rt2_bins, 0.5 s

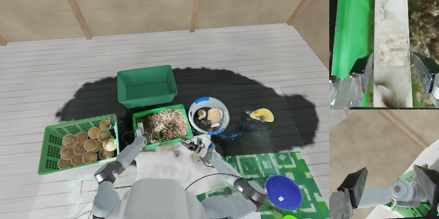R 431 -118 375, 37 88 30, 71 -6 -71, 63. L 595 226 37, 55 14 -82, 25 -97 0, 51. Camera 68 -21 1469, 48 2 -88, 3 -100 0

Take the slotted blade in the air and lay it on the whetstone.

0 128 128 128 128 128 128 93 108 123 198 128 128 128 125
